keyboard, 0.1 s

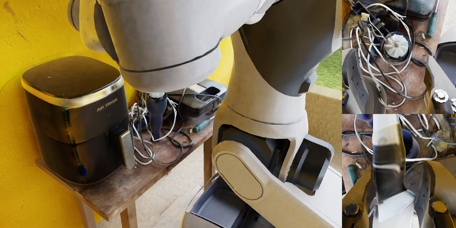R 17 301 1003, -55 72 -42, -61 0 79, 38. L -71 243 746, 28 53 80, 94 1 -34, 56. Camera 619, 0 52 85, 100 0 0

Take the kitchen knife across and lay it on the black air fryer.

R> a5 r4 s14 q3 x38 L> x1
